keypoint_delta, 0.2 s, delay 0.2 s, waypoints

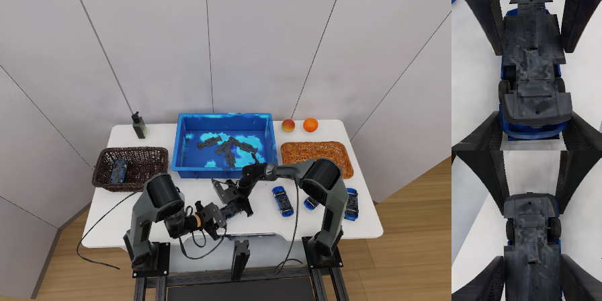R 30 955 358, -30 93 -20, -51 3 86, 44. L -24 987 328, 63 68 37, 50 0 -87, 48. Camera 1018, 0 84 55, 100 0 0

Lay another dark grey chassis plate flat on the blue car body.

R496512501496500508506500490 L498501500494501507504502489
